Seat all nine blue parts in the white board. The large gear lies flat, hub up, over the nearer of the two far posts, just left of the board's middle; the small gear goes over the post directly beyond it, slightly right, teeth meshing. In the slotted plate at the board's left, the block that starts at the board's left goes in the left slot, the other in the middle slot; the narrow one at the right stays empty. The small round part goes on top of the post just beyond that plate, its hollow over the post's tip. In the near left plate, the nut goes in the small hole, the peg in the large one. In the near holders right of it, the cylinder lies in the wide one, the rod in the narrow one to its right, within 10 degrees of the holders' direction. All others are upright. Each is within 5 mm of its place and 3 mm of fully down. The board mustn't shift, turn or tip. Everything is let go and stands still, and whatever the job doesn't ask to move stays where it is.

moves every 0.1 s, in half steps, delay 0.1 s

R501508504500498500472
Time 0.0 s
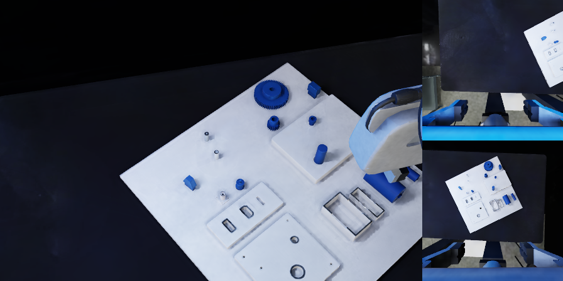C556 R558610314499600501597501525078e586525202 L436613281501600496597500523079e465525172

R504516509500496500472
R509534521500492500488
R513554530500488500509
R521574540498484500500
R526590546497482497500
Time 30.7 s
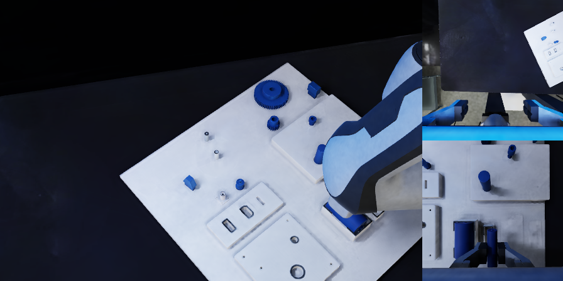C556 R565676344500600500576500565013e571533279 L436613281501600496597500523078e465525172

R493512486
R495516488
R494520490
R496520493
R496516493
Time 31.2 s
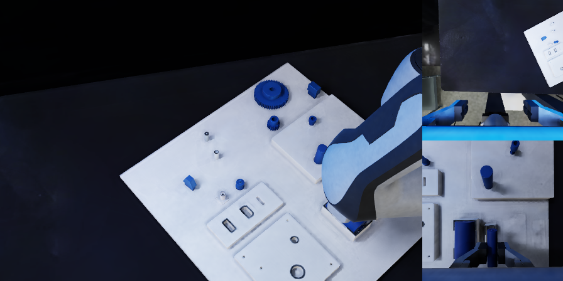C556 R565677343500600501576500565013e571533280 L436613281501600496597500523078e465525172

R496510493
R495506495
R497504495
R497504495
R497504495
R497504495
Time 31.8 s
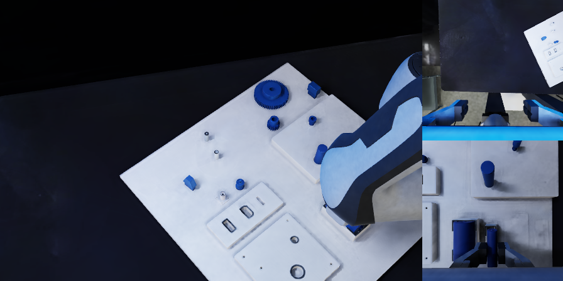C556 R564679343500600501576500565013e570534281 L436613281501600496597500523078e465525172

R499504496
hold
hold
R504498501
R504498501
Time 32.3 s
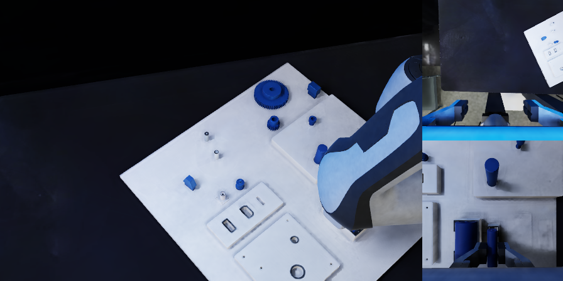C556 R564679342500600501576500565013e570534281 L436613281501600496597500523078e465525172

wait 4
R500500502
R500502502
R501504502
R501504502
R501506502
R500506502
R500506502
R500506502
R500508502
R500506502
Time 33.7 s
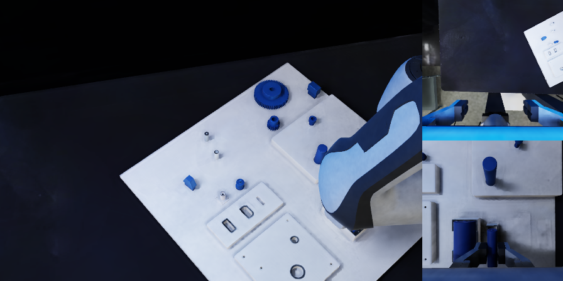C556 R564679342500600501576499565013e570534281 L436613281501600496597500523078e465525172

R500506502
R499504504
R499502504
R499502504
hold
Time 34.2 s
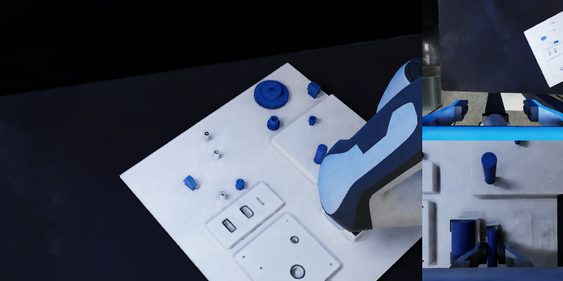C556 R564680342500600501577499564013e570535282 L436613281501600496597500523078e465525172

hold
hold
R500502500
hold
R500502500
R500502500
R500502500
R500502500
R500504500
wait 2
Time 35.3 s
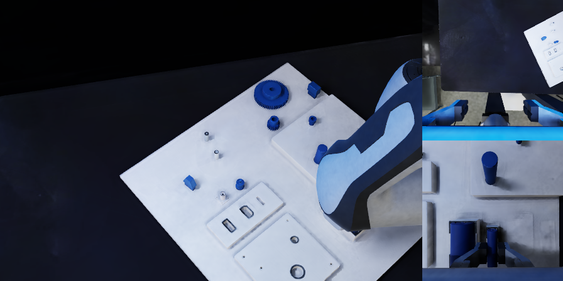C556 R564681342500600501576499565013e569535282 L436613281501600496597500523078e465525172

R502502500
R502502500
R502502500
R500504500
R500504500
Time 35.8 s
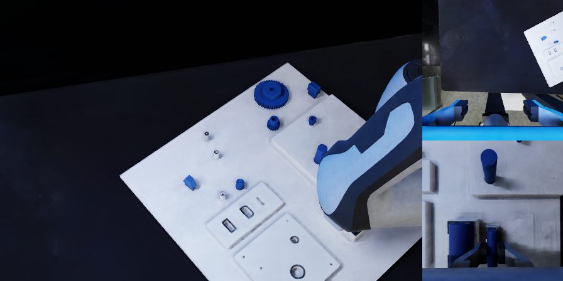C556 R564681342500600501576500565013e570536283 L436613281501600496597500523078e465525172

R498504500
R498504500
hold
R500504500
hold
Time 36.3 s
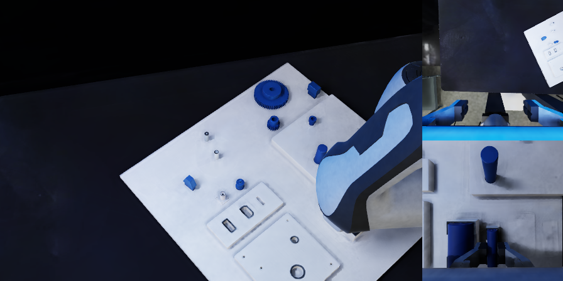C556 R564682342500600501576500565013e570536283 L436613281501600496597500523078e465525172

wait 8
R500500500500500500514
R502498500
R501498502500500500505
R497500497498500500494
R495498497
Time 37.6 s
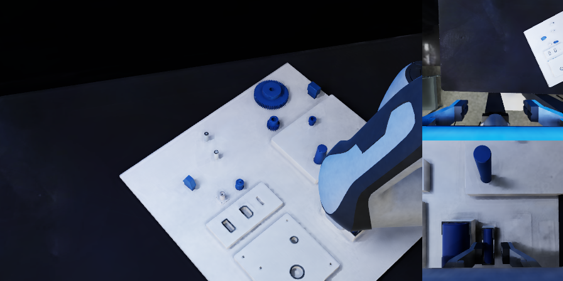C556 R565682343500600501576499564018e570536284 L436613281501600496597500523078e465525172

R499498498498500500508
hold
hold
hold
hold
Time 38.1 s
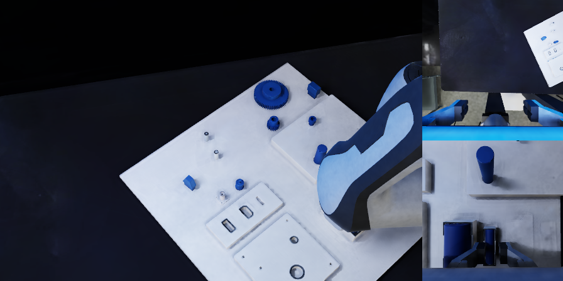C556 R564682343500600501576499565018e570536284 L436613281501600496597500523078e465525172

hold
hold
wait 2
R500496500
R502496500
R502496500
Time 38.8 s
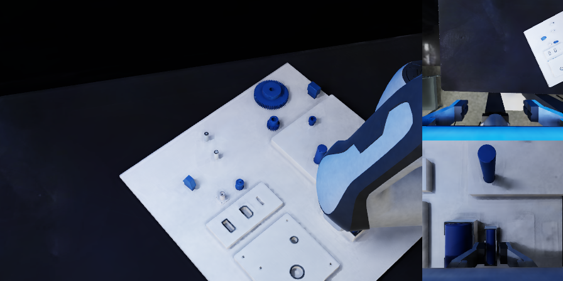C556 R564682342500600500576500565018e570536284 L436613281501600496597500523078e465525172

R502496500
R502496500
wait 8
R500492498
R500482498
R498462500
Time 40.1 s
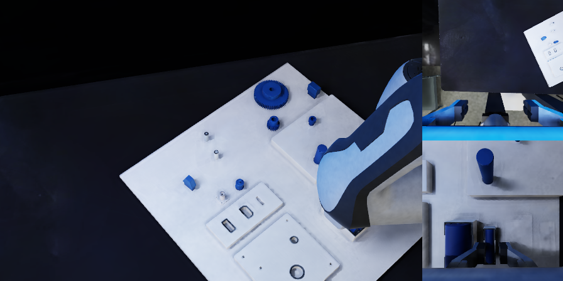C556 R564682343500600500576500565018e570536283 L436613281501600496597500523078e465525172

R496444501
R480430515
R466420529
R451438545
R444460558
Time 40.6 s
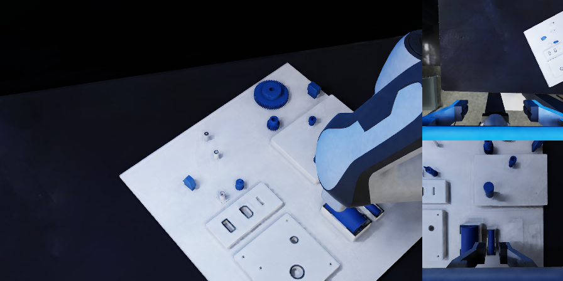C556 R562673345499600500577500564018e570531277 L436613281501600496597500523078e465525172

R453484556
R460504554499500498515
R466516551499500496515
R471524550499500496507
R479526542
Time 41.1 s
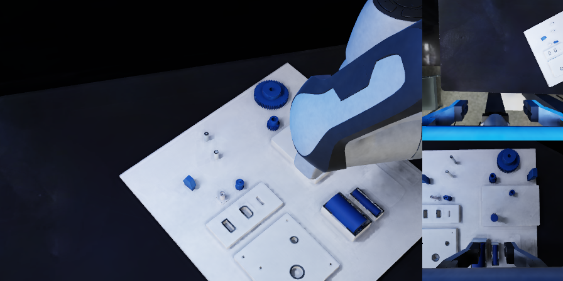C556 R552665354499600501577501564033e567531275 L436613281501600496597500523078e465525172

R482530537
R485530533
R486530530
R487528528
R489526526
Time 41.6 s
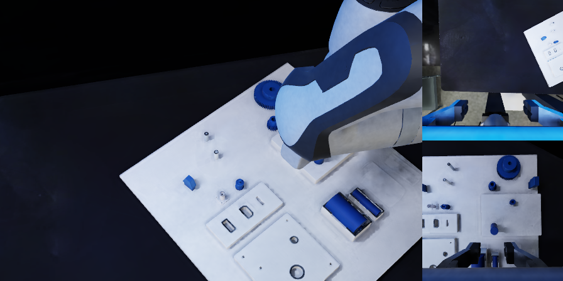C556 R548667358499600501577500564033e565533278 L436613281501600496597500523078e465525172

R493530521
R496534517
R499534514
R499530514
R499524514
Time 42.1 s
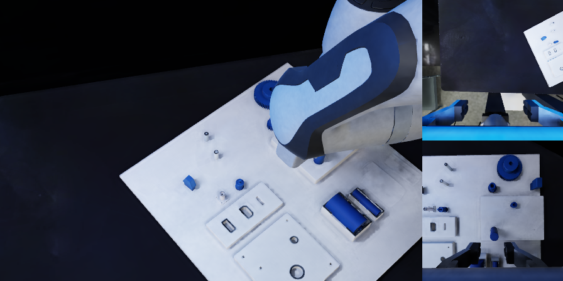C556 R547668359499600500577501564033e565535280 L436613281501600496597500523078e465525172

R499520514
R499520512
R499520512
R499518510
R499514510
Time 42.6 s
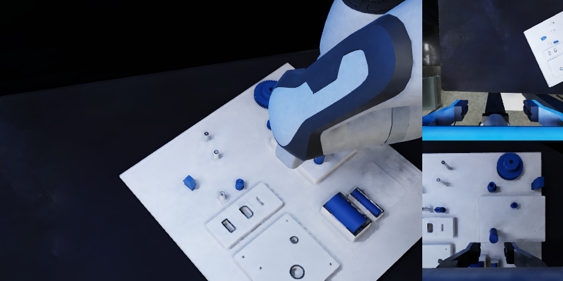C556 R547670360500600500577500564033e564536282 L436613281501600496597500523078e465525172

R498508508
R499502506
hold
hold
R500496498
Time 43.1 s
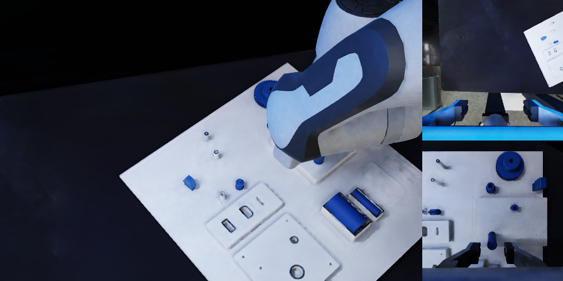C556 R547672361501600500577499564033e564537284 L436613281501600496597500523078e465525172

R501498496
R501498496
R501498496
R501498496
R501498496
R501498496
R501498496
R501498496
R501498496
R501498496
R501496496
R500496498
R500496498
R500496498
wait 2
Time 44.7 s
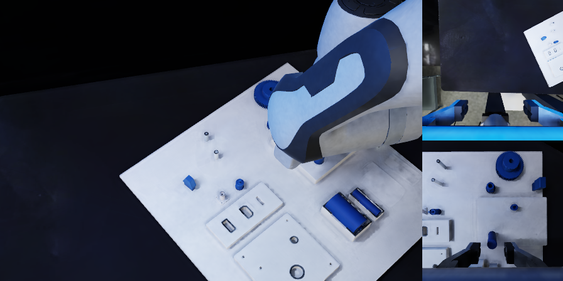C556 R547672361500600500577499564033e564537283 L436613281501600496597500523078e465525172

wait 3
R500506500
R500510500
R500516502
R500520502
R499524504
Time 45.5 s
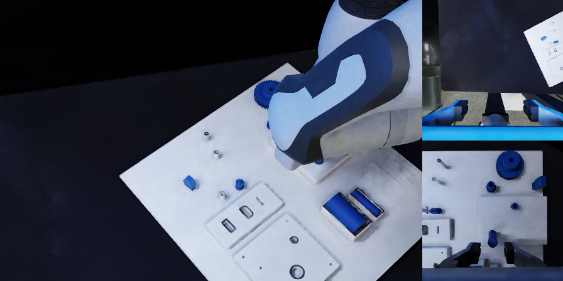C556 R547672360500600500577499564033e564537283 L436613281501600496597500523078e465525172

R499528504
R499532506
R498532508
R498532508
R498530508
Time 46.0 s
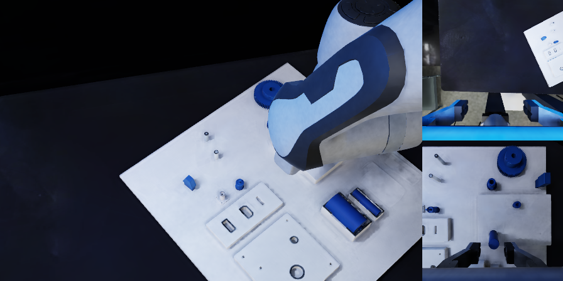C556 R547674360501600500577499564033e564538284 L436613281501600496597500523078e465525172

R498528510
R498526510
R499524512
R499524512
R499520512
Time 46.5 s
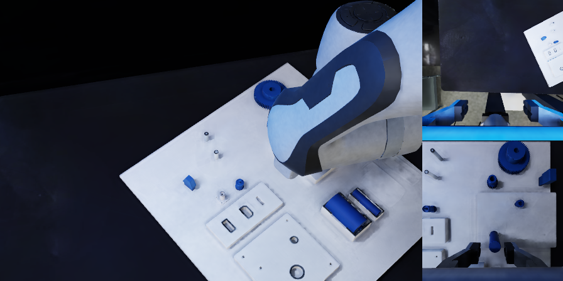C556 R547676359501600500577499564033e563539285 L436613281501600496597500523078e465525172

R497520512
R497518512
R497518514
R497518514
R497518514
R497516512
R498512510
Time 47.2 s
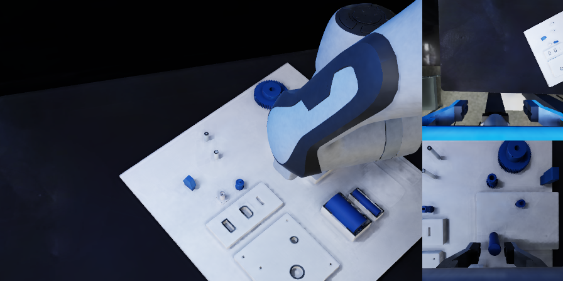C556 R547677360501600500577499564033e563539286 L436613281501600496597500523078e465525172

R498506508
R499502504
hold
R500496500
R500496498
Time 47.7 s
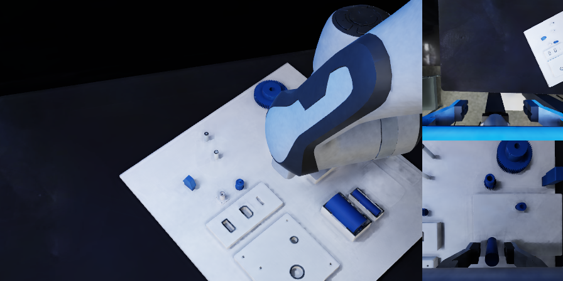C556 R547679361501600501577499564033e563541288 L436613281501600496597500523078e465525172

R500496498
R501496496
R501496496
R501496496
R501496496
R501496496
R501496496
R501496496
R501496496
R501496496
R501496496
R501496496
R501498496
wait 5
R500500500500500500466
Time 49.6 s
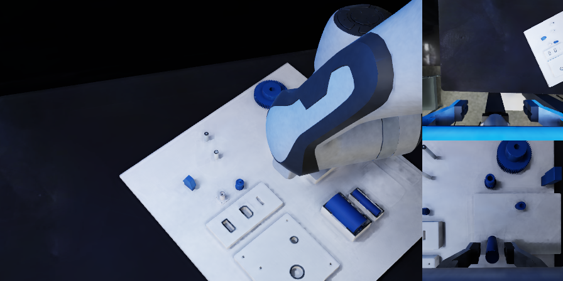C556 R547678361500600500577499564033e563541287 L436613281501600496597500523078e465525172

R500500500500500500466
R500500500500500500484
R500500500500500500485
R500500500500500500485
R500500500500500500485
R500500498
R501498496498500500490
R501496496
R501494496
R501492496
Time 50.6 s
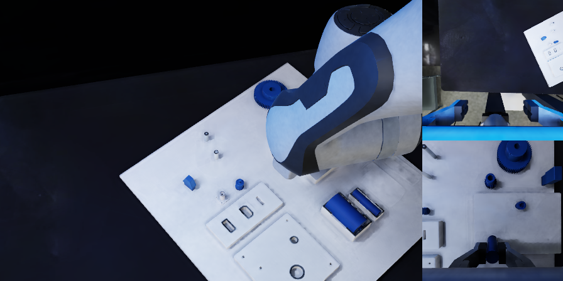C556 R547678361500600500577499564015e563540287 L436613281501600496597500523078e465525172

R501490496
R501488496
R501488496
R500486498
R500486498
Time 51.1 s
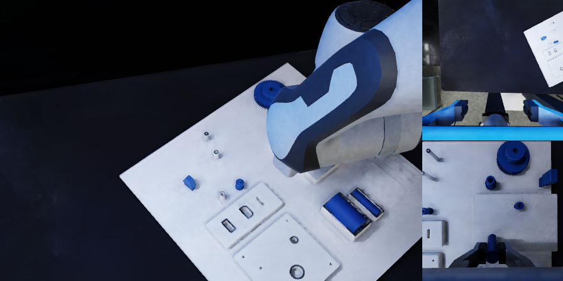C556 R547677361500600500577500564015e563540286 L436613281501600496597500523078e465525172

R500480498
R501474496
R498462485
R496452474
R489456448
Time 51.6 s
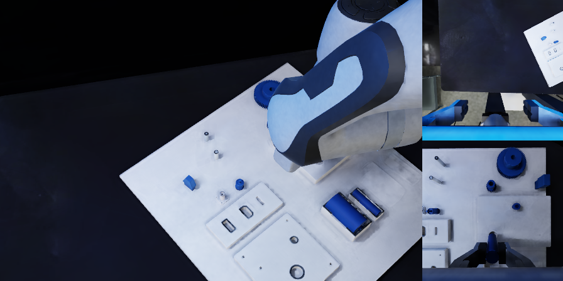C556 R547673361500600500577500564015e564538284 L436613281501600496597500523078e465525172

R480462425
R481474429
R477484420
R475490417
R476494414504504499490
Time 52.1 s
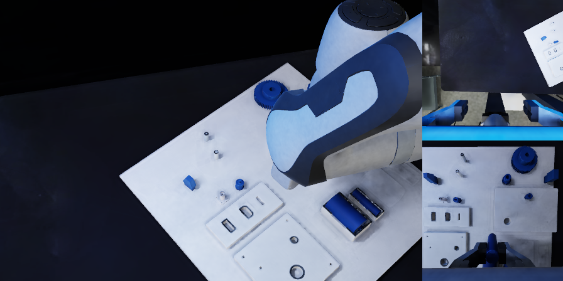C556 R544667349500600498575502566015e565531275 L436613281501600496597500523078e465525172

R474496409506504500490
R472494406506504500490
R474494409506506500490
R472492408506506500490
R473492413508506500490
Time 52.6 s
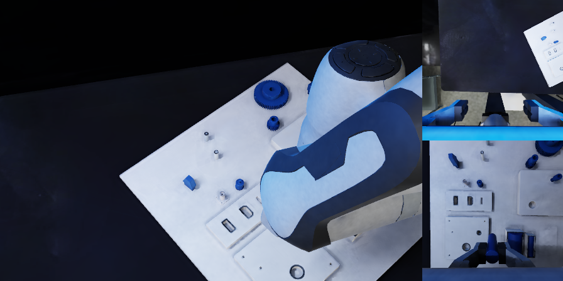C556 R540668333500600497575502566015e565527268 L436613281501600496597500523078e465525172

R475492426508504500490
R479498437506504500490
R480502448506504500490
R482506458506504500490
R485504469506504500490
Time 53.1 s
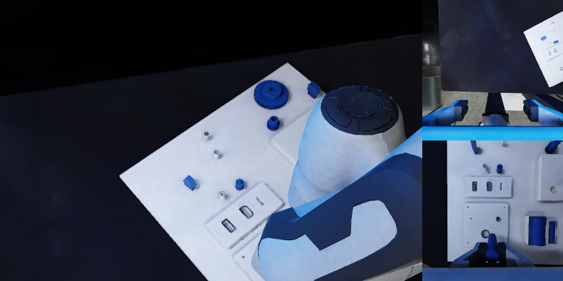C556 R537668318500600497575502566015e565524261 L436613281501600496597500523078e465525172

R486510482506504500490
R487514493506504500490
R488516497506504500490
R488520499506504500490
R487522501506504500490
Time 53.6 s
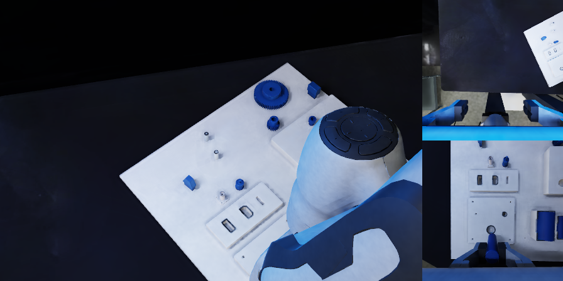C556 R536670314500600498575501566015e564524261 L436613281501600496597500523078e465525172

R487526503
R488530505
R488528507
R489522510
R487518509
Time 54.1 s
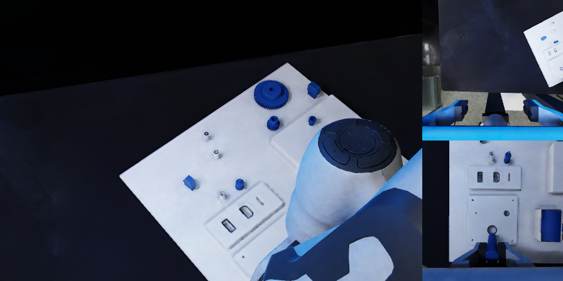C556 R536672313500600499575501566015e563525262 L436613281501600496597500523078e465525172

R487514511
R487512511
R487510511
R489510512
R493508511
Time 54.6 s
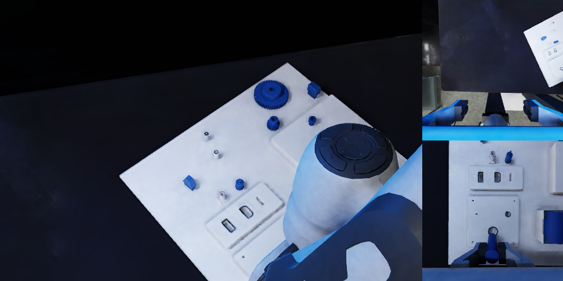C556 R535673313500600500576500566015e562526264 L436613281501600496597500523078e465525172

R498506508
R500504506
hold
hold
hold
